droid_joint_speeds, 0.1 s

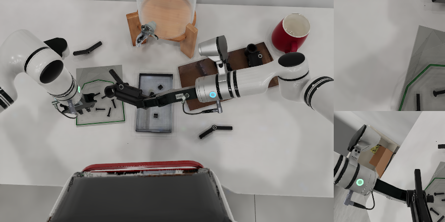R joints 45 101 -147 -35 159 61 -64, 332 35 132, -2 90 -43, 51 -36 -78, 30. L joints -43 -101 123 69 -48 -80 -60, 346 207 36, 5 3 -100, 34 -94 -1, 14. Camera 105 -15 796, 29 0 -96, -1 -100 0

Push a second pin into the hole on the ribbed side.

[0.00, 0.00, 0.00, 0.00, 0.00, 0.00, 0.00, 1.00, -0.02, -0.06, 0.01, -0.20, 0.01, 0.12, 0.09, 0.79]
